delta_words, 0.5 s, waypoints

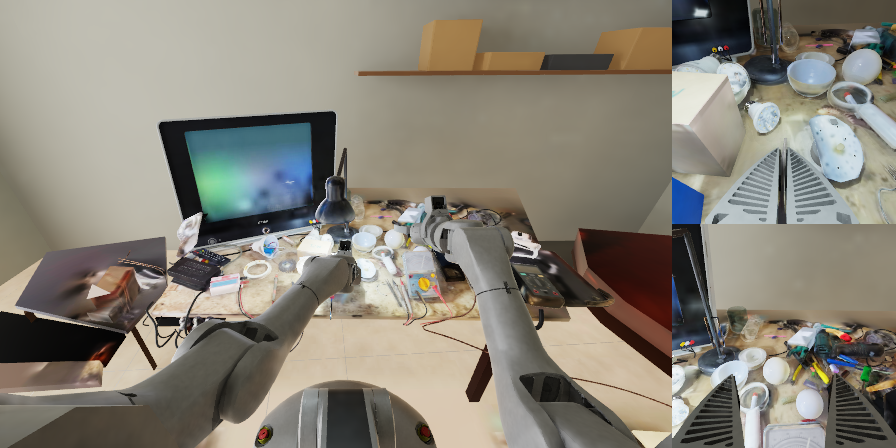R 256 452 754, 0 45 89, 100 -1 0, 119. L 35 625 738, 9 64 76, 99 0 -12, 7. Base. Camera 642, 0 50 86, 100 0 0

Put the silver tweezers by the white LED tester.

R right 0 open 1 L right 3 up 28 near 10 tipaway 0 close 3 B499500500
